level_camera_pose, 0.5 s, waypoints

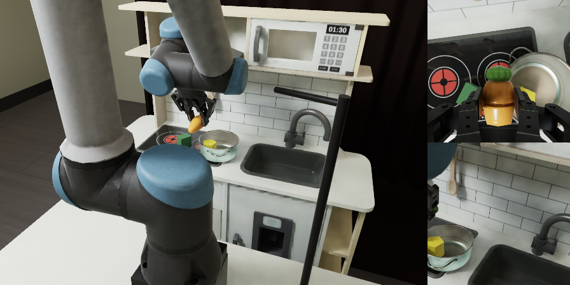R -43 411 866, 15 94 31, 89 1 -46, 35. Camera 520, 0 49 87, 100 -1 0
R489603467515594531589501454035

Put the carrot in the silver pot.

R499602463518594529583501444000
